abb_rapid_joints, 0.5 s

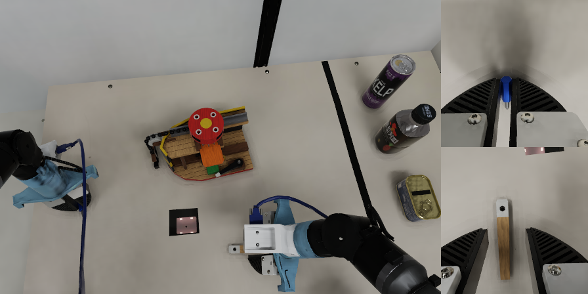R joints 19 74 -28 39 41 -91, 171 -115 47, 8 47 -88, 99 -13 2, 39. L joints -3 108 -69 -3 64 -17, 309 267 15, -15 -5 -99, 29 -96 1, 11. Camera 121 -39 710, 38 -4 -92, -11 -99 0
T_ROB_R: MoveAbsJ [19.5,73.6,-28.4,38.9,41.2,-90.9], vmax, fine, tool0;
T_ROB_R: g_MoveTo 39.5;
T_ROB_L: MoveAbsJ [-2.7,108.4,-69.2,-2.9,64.5,-16.7], vmax, fine, tool0;
T_ROB_L: g_MoveTo 10.6;

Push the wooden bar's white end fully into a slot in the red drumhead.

T_ROB_R: MoveAbsJ [19.3,73.8,-29.1,38.6,43.3,-91.5], vmax, fine, tool0;
T_ROB_R: g_MoveTo 38.9;
T_ROB_L: g_MoveTo 0.0;
